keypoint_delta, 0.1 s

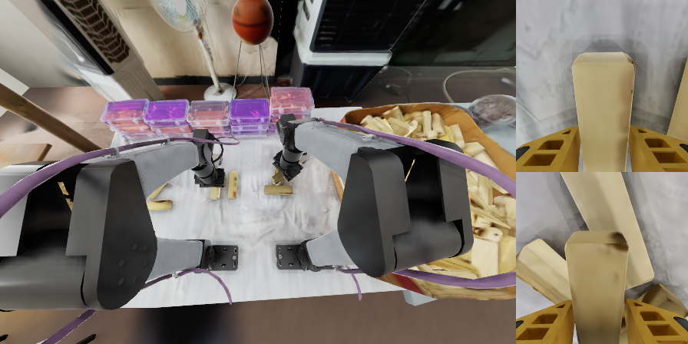R 104 513 231, 0 100 0, 60 0 -80, 33. L -163 534 195, 0 100 2, 100 0 1, 31. Camera 554, 0 91 42, 100 0 0

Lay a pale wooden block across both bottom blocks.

R500500500515500480484500521 L500503499509500501491500501
